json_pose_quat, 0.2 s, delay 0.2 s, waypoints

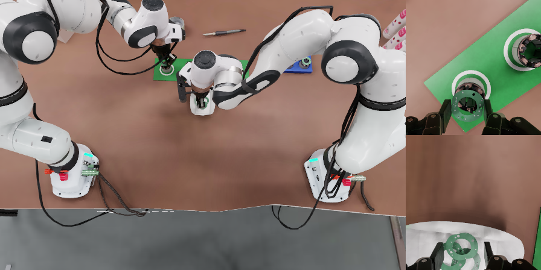R 284 18 35, 7 9 -99, 98 16 8, 53. L 452 175 72, 3 1 -100, -61 -79 -3, 40. Camera -238 3 1142, 31 -1 -95, 2 -100 1
{"right": {"position": [0.284, 0.018, 0.035], "rotation": [0.004, -0.645, -0.762, -0.057], "gripper": 0.053}, "left": {"position": [0.452, 0.175, 0.072], "rotation": [0.010, -0.946, 0.324, -0.012], "gripper": 0.040}}

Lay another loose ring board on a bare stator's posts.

{"right": {"position": [0.281, 0.018, 0.023], "rotation": [0.005, -0.647, -0.760, -0.060]}, "left": {"position": [0.451, 0.175, 0.061], "rotation": [0.006, -0.946, 0.323, -0.013], "gripper": 0.029}}
